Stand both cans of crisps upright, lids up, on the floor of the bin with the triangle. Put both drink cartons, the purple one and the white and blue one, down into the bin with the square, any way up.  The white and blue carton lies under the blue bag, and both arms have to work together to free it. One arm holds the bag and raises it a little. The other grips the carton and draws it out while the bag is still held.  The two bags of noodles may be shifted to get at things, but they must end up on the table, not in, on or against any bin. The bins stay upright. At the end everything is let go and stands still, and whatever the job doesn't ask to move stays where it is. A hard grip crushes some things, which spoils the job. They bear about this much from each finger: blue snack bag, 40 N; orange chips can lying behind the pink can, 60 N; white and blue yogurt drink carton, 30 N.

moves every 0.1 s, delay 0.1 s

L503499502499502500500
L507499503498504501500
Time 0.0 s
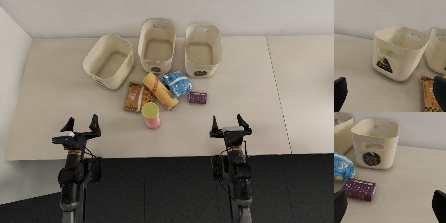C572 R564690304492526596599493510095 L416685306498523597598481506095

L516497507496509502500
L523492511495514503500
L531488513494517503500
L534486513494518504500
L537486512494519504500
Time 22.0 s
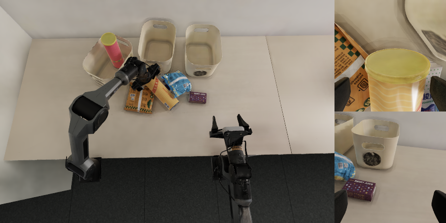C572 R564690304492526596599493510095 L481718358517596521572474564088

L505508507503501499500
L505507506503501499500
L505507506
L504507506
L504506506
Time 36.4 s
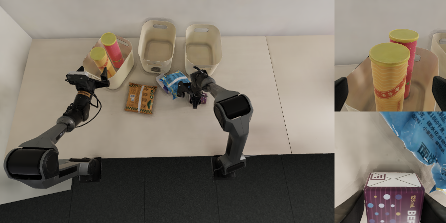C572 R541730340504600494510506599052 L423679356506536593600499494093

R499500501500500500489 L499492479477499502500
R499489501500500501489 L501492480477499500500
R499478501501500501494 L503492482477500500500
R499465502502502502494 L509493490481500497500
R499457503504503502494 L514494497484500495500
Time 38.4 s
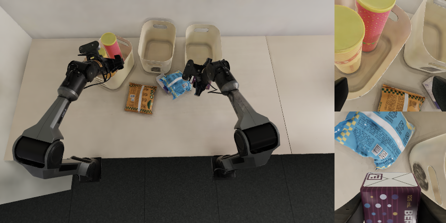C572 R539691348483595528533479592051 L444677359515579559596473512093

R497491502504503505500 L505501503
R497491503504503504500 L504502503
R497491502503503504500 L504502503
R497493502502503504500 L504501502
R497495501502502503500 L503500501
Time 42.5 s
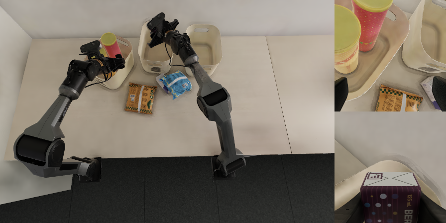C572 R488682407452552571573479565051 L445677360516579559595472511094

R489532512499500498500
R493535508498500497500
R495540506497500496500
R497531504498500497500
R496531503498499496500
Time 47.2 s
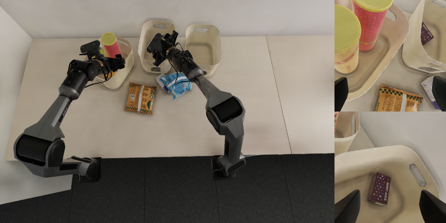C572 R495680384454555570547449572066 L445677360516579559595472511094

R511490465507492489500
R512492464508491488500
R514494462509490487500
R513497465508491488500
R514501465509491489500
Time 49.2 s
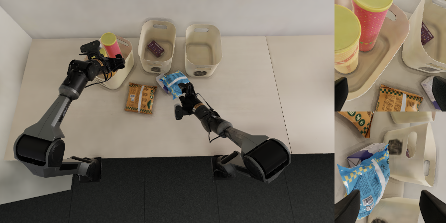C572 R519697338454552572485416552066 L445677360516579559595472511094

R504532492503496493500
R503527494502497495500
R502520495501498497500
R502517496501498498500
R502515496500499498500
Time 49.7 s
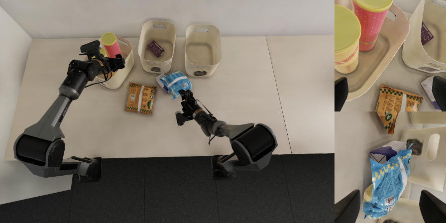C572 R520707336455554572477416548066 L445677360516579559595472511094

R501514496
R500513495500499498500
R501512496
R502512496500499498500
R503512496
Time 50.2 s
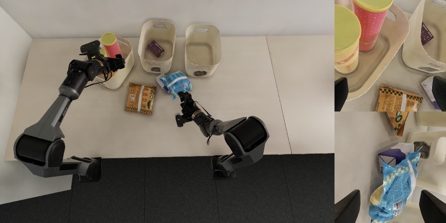C572 R519711336455554571473416547066 L445677360516579559595472511094

R503509496
R502506496
R502504496
R502503496
R502503496
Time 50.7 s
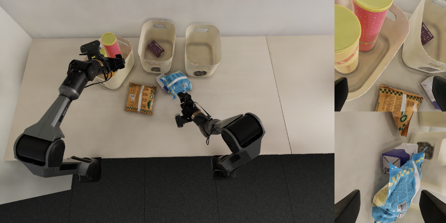C572 R520713336455555571472416547066 L445677360516579559595472511094

R503503496
R502503497
R502502499
hold
hold
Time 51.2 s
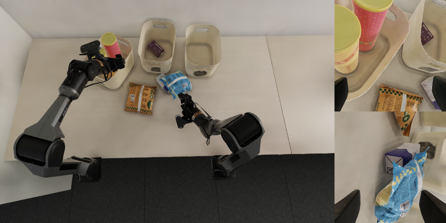C572 R520713335456555571472416547066 L445677360516579559595472511094

hold
R498500503500500500529
R495499506500500501529
R489498514502499502516
R484496522503499503500
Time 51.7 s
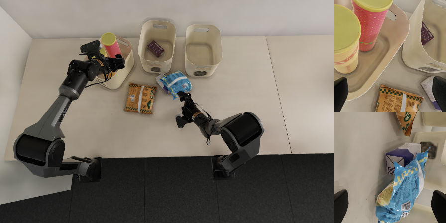C572 R520714336456555571472417548095 L445677360516579559595472511094

R486495519503499503500
R486494518504499503500
R487495516504499503500
R486494516504499503500
R487494515503499503500
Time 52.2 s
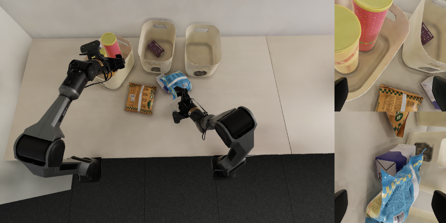C572 R515714343454552573475414545095 L445677360516579559595472511094

R489494513503499503500
R492495510502499502500
R492495509502499502500
R491494509503498502500
R490495510503498502500
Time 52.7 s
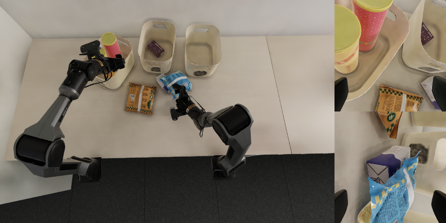C572 R513714346453550573477413544095 L445677360516579559595472511094

R490494509503498502500
R492494507502499502500
R494495505
R495495504
R496496504
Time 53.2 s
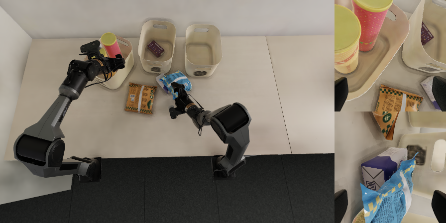C572 R512713347453548574478412543095 L445677360516579559595472511094

R495495504
R495495504
R496496503
R498498501
hold
hold
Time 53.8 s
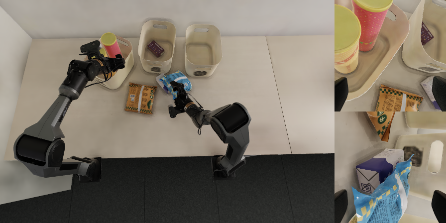C572 R511712348452547574478412542095 L445677360516579559595472511094

hold
hold
R500500500500500500494 L505504502499499500494
R500500500500500500494 L511507503497498499494
R500500500500500500487 L522514504495496498500
R500500500500500500487 L529518506493494498500
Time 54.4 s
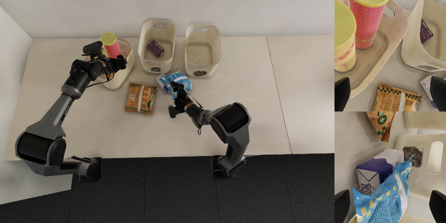C572 R511712348452547574478412542085 L449680360517581557595471513089

R500500500500500500487 L527517505493494498500
R500500500500500500487 L528519504492493499500
R500500500500500500487 L530519504492493499500
R500500500500500500487 L532520503492493499500
R500500500500500500487 L533520502493492500500
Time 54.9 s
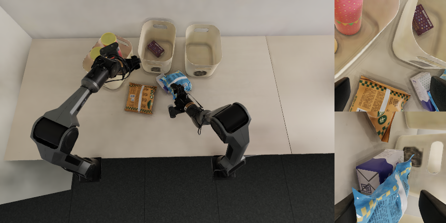C572 R511712348452547574478412542060 L462689362514586548593471524089

R500500500500500500487 L533521501493492500500
R500500500500500500487 L533520500493492501500
R500500500500500499487 L533520499493492501500
R500500500500500499487 L533520497494492502500
R500500500500500500487 L533520497494492502500
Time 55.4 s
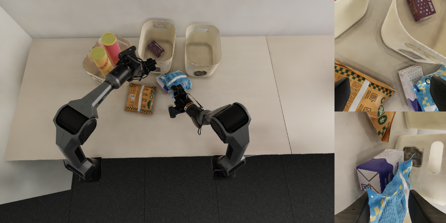C572 R511713348452547574478412542035 L477699361510591541590475535089

R500499501501500500487 L534520496494492502500
R500499501501500500487 L534520495495492503500
R500499500501500500487 L533520493495492503500
R500499500501500500488 L521513495497494503500
R501501500500500499490 L517511495497495503500
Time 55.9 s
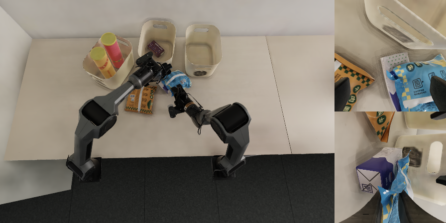C572 R510711349451545575479411540014 L492709359504594534587480544089

R502504498498500499493 L517510496498494503500
R503509496496500498500 L511506498499495502500
R503511495496500497500 L505502498499497502500
R504508493497500498500 L499498500
R505504492498500499500 L497496502
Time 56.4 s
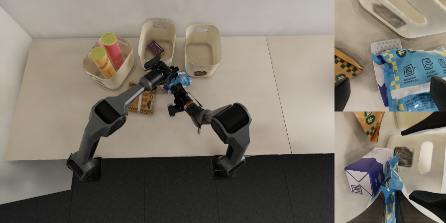C572 R510709350451543576480410538009 L497712358502594533586482548089

R507495489501500500500 L496497502
R509486486504499502500 L496497502
R511482483505499502500 L497498502
R510479482507499503500 L498498501
R506480489507499503500
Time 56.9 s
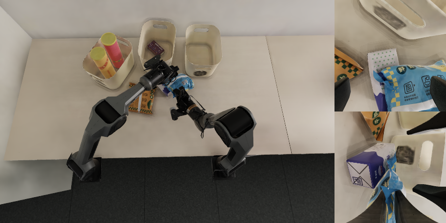C572 R514708343451544575479410539008 L497711358501594533586483548089

R505480491507499504500
R504480492508499504500
R504480492508499504500
R503479494508500504500
R502479497508500505500
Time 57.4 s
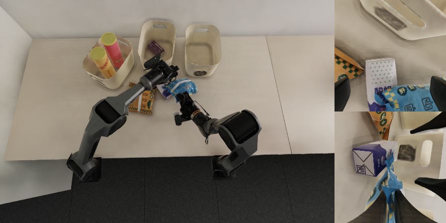C572 R517708338451544575479410538008 L497711358500594533586483548089

R501479498508500505500
R501478498508500505500
R501478498509500505500
R501478500509500505500
R499479503509500505500
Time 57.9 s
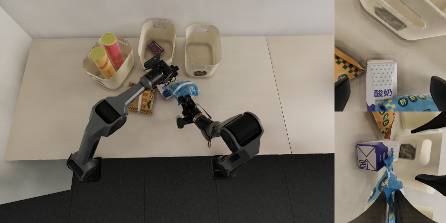C572 R519707334450543575479410538007 L497711358500594533586483548089

R497479505508500505500
R496478505508500505500
R497479506508500504500
R497480506508500504500
R497483505507500504500
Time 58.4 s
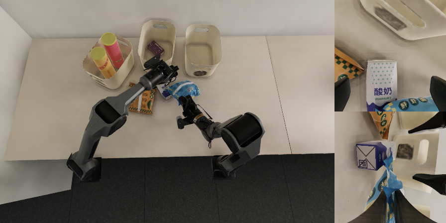C572 R519705335449539577481408535007 L497711358500594533586483548089

R498487504505500503500
R499492503503500502500
R499496501
hold
hold
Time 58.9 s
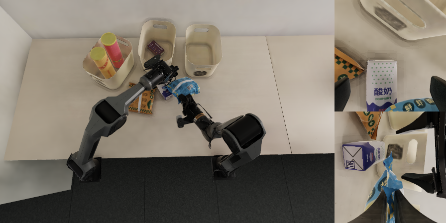C572 R518702335449536578483407532007 L497711358500594533586483548089

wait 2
L500503499498499498494
L500505498496498496494
L499512495490495492487
L498518492485493489487
L498524490481492488493
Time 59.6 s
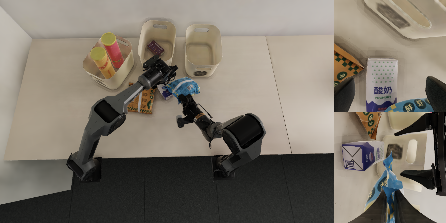C572 R518702335449536578483407532007 L497713357505596527582480554072

L498528489479492489500
L501530491484494492500
L503526493489497494500
L505521497494499496500
L505518498496499497500
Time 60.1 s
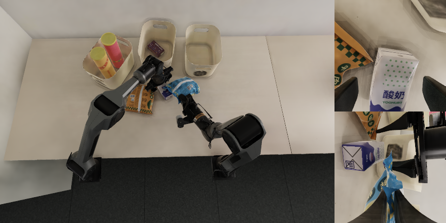C572 R518702335449536578483407531007 L496723353514599508575485565071

L505514498497499497500
L505512500498500497500
L504511501
L503512502
L503512502
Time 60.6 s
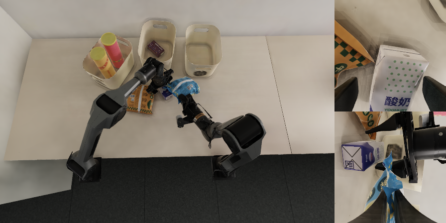C572 R518702335449536578483407531007 L497727353515599505574485565071

L503512502499499498500
L503510501
L503507501
L503504501
L503502502
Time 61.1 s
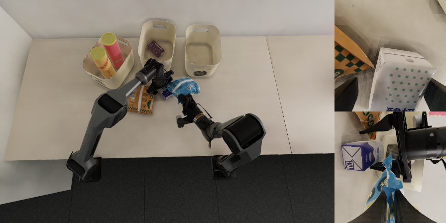C572 R518702335449536578483407531007 L497729353515599504574486566071

L503502502
L503502502
L502502502
hold
hold
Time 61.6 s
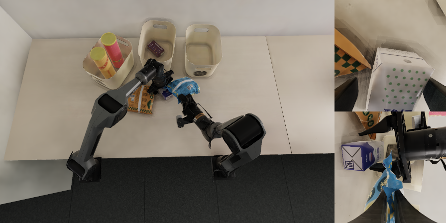C572 R518702335449536578483407531007 L498730353516599505573485567071

hold
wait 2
L500500499500500500494
L500500499500500500494
L500500499500500500489
L500500499500500500489
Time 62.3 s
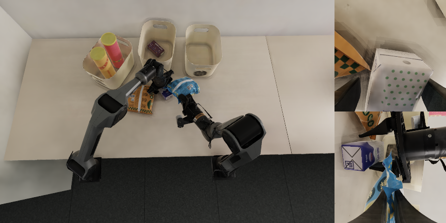C572 R518702335449536578483407531007 L498730353517599505573484566062

L500499499500500500489
L500500499500500500489
L499500499500500500489
L499500498500500500489
L500501499500500500489
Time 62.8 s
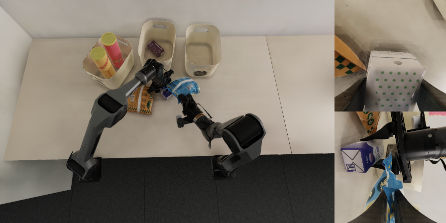C572 R518702335449536578483407531007 L498730354517598506573483566050

L500501499499501501489
L500501499499501501494
L500500499499500500494
L500500500500500500494
L500501500500500500505
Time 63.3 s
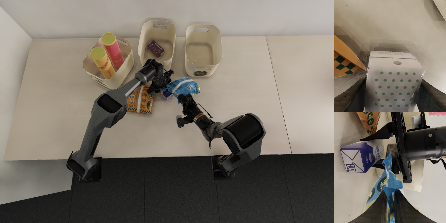C572 R518702335449536578483407531007 L498730354517598506573483566050

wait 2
L499496500
L497492500
L491482499501501500500
L486473499
L476466498505504501500
L470464499508506502500
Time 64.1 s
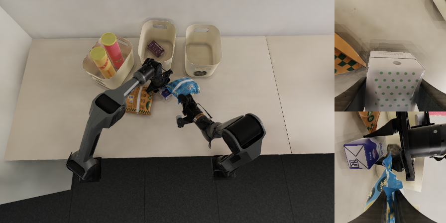C572 R518702335449536578483407531007 L495725352517598505574484565050

L469463498513510503500
L471462500517512503500
L478456502520515503500
L483451502522516503500
L487446504523517503500
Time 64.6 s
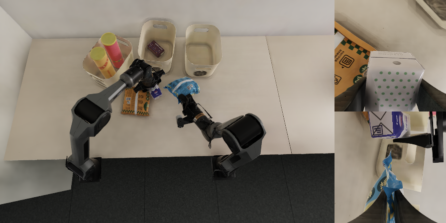C572 R518702335449536578483407531007 L483712349513597518585480549050

L490444506523517504500
L493441510523518504500
L494439513522518504500
L495436516522518504500
L495434519523518505500
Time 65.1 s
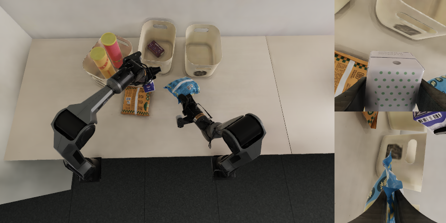C572 R518702335449536578483407531007 L479690353514590541596477518050

L496440519521514504500
L496447517518511503500
L498463512513507501500
L498475508509504500500
L499483505506501499500
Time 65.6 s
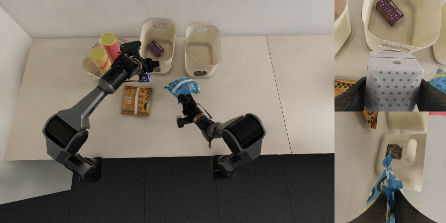C572 R518702335449536578483407531007 L478679357516585551598480503050

L499484505505500499500
L500484505505500498500
L500485505505500498500
L500488504504500499500
L500491503503500499500
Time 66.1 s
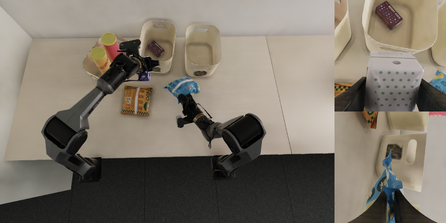C572 R518702335449536578483407531007 L478676358516583553598480502050

L500494502
L500497501
hold
hold
hold
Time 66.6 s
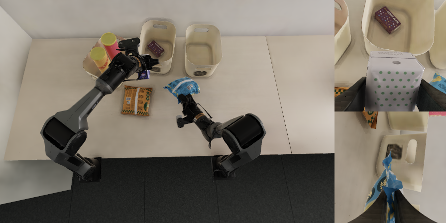C572 R518702335449536578483407531007 L478675359517582554598479502050

R500502500 L503501506501499498500
R500504500499500499500 L506501512503499497500
R500508500498500498500 L512502525505497494500
R500512500497500498500 L516506535506496493500
R501514500496500498500 L516509536505496493500
R501516500495500497500 L516510537505496493500
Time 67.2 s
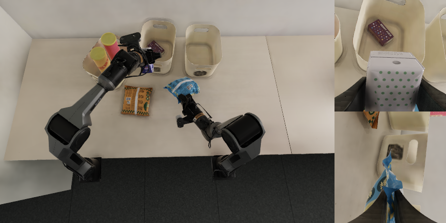C572 R518703336449537578482407532007 L482673369521576562596471503050

R500516499495500497500 L516509539505496493500
R501517499495500497500 L517508541506496492500
R501518499495500497500 L518508542506496492500
R501518499495500497500 L518508542505496492500
R501518499495500497500 L518508542505496493500
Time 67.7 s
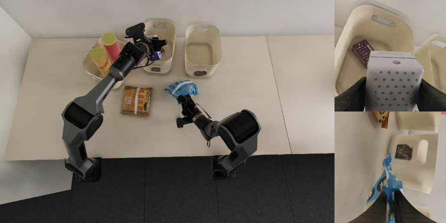C572 R518708336450541576480409536007 L489674386526567570592460505050

R501517498495500497500 L517513540504496494500
R501516498495500497500 L517518539503497494500
R502515497495501498500 L513519532501498496500
R502514497495501498500 L509529526499498498500
R503513496495501498500 L507538521496498499500
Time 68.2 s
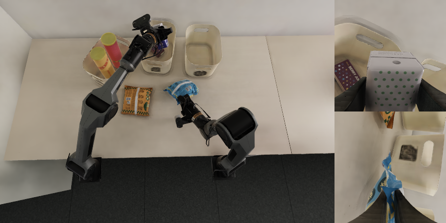C572 R518709336450543575478410536007 L496678404528559576588452505050

R503513496495501499500 L505538514495499500500
R503513496495501499500 L503545508493499501500
R504512497495501499500 L501549504492500502500
R504511497495501499500 L500550503492500502500
R503509497496501499500 L500550502492500502500
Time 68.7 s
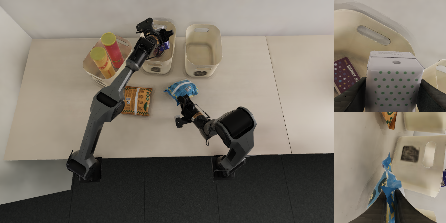C572 R517710336450543575477410537007 L496692407526564573588454509050

R503509497496501499500 L500546502493500502500
R503508497496501499500 L501539502494501502500
R503507497496501499500 L501532502496501501500
R502506498497501500500 L501527500496501501500
R502504498 L501520499497500501500
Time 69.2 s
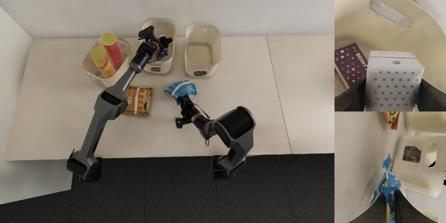C572 R517711336450544575477410538007 L496706408525569568589456512050

R502503499 L501519499497500501500
R502503499 L501518500497500500500
R502503499 L501517499497500500500
R502502499 L501518499496500501500
R501502499 L501518499496500501500
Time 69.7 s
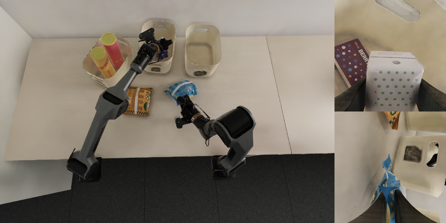C572 R518711336450545574478410539007 L496709408525569568589456513050

R501502499 L500519498496501501500
L499519496496501501500
L499516496496500501500
L499513497497500501500
L500509498
